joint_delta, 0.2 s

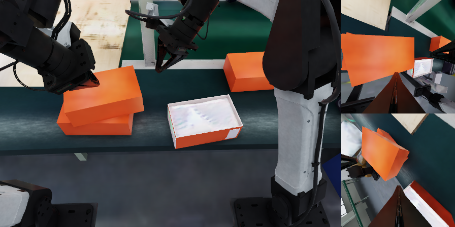R joints 25 120 111 -82 -37 -17, 318 4 161, -27 54 -80, 58 -57 -58, 0. L joints -16 68 62 -59 13 -36, 252 148 185, 34 -33 -88, 21 -89 41, 0. Camera -90 0 552, 57 -4 -82, -4 -100 2

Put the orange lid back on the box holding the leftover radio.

R539540560501503525500 L575488472489516440500
